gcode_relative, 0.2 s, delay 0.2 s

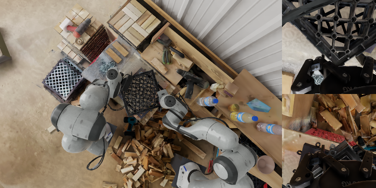R 392 39 14, 0 1 -100, -100 1 0, 82. L 398 413 17, 0 0 -100, -100 0 0, 82. Camera 283 176 1282, 8 3 -100, 41 -91 0

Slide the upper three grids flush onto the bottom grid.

T1 G91 G1 X19.5 Y1.8 Z0.0 A0.1 B0.1 C5.6 S81.2
T2 G91 G1 X-17.5 Y-4.6 Z0.2 A0.3 B0.1 C5.7 S81.6
